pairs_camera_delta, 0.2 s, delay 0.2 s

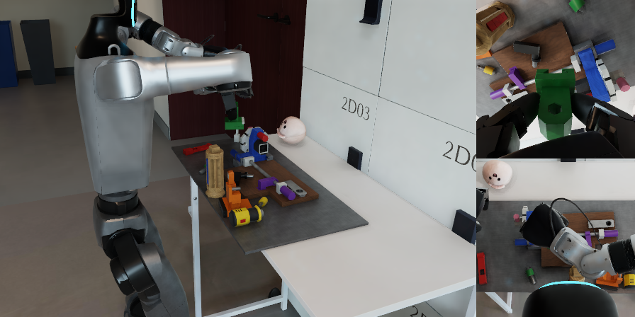R -11 -110 1093, 26 88 39, -1 -41 91, 26, tips -15 68 127, -16 104 125, -50 44 59. L -34 -196 1231, 16 90 41, 98 -19 5, 34, tips 10 61 124, 12 104 130, 46 41 54. Camera 514, 1 -92 -40

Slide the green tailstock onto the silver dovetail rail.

R: position x=+33 y=+13 z=-29 rotation rx=-0.2 ry=+11.9 rz=+5.3 grip=-26 middle middle_x=+0 middle_y=+0 middle_z=+0 | L: position x=+0 y=+0 z=+0 rotation rx=+0.0 ry=-0.1 rz=-0.1 grip=+6 thumb thumb_x=+0 thumb_y=+1 thumb_z=+0 index index_x=+0 index_y=-1 index_z=+0 middle middle_x=+0 middle_y=+0 middle_z=+0
